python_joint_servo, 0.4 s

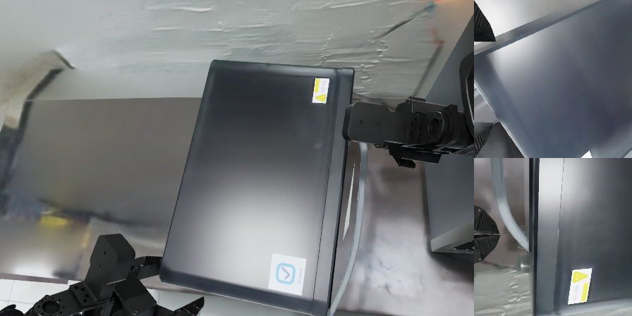R joints 96 -166 -83 -101 -76 65 -18, 432 83 238, 36 28 -89, 93 -12 34, 0. L joints 118 55 68 -127 54 5 -31, 165 397 229, 32 -50 -80, -60 -77 23, 88. Camera 153 196 883, 33 19 -92, 8 -98 -18
right.servo_j([1.673, -2.898, -1.449, -1.765, -1.325, 1.140, -0.314])
right.gripper.move(0.000)
left.servo_j([2.059, 0.963, 1.195, -2.209, 0.935, 0.087, -0.535])
left.gripper.move(0.088)

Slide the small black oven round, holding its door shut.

right.servo_j([1.670, -2.914, -1.453, -1.761, -1.310, 1.126, -0.287])
left.servo_j([2.061, 0.960, 1.198, -2.213, 0.937, 0.090, -0.536])
left.gripper.move(0.082)
